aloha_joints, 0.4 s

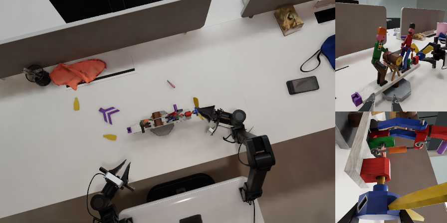R joints -4 121 47 70 -64 -89, 439 -176 96, 50 87 -6, 13 0 99, 42. L joints 8 53 15 37 55 3, 285 204 209, 69 -72 -3, -72 -69 1, 19. Camera 277 27 1353, 16 -4 -99, -26 -97 0
[0.147, 0.932, 0.270, 0.640, 0.955, 0.044, 0.22, -0.076, 2.118, 0.818, 1.215, -1.109, -1.554, 0.48]

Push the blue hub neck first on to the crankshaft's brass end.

[0.147, 0.932, 0.270, 0.640, 0.955, 0.044, 0.22, -0.058, 2.120, 0.816, 1.225, -1.088, -1.549, 0.00]
